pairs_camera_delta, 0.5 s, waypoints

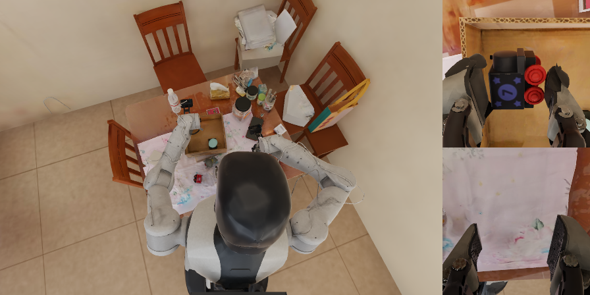R 211 4 1192, -8 7 99, 96 -26 10, 65. L -171 -161 1255, -7 -16 99, 99 -12 5, 50. Camera 1255, 1 -33 -94

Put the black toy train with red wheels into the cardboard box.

R: position x=+0 y=+0 z=+0 rotation rx=+0.0 ry=+0.1 rz=+0.0 grip=+2 | L: position x=+14 y=+5 z=+46 rotation rx=+0.4 ry=+0.0 rz=+0.9 grip=-42
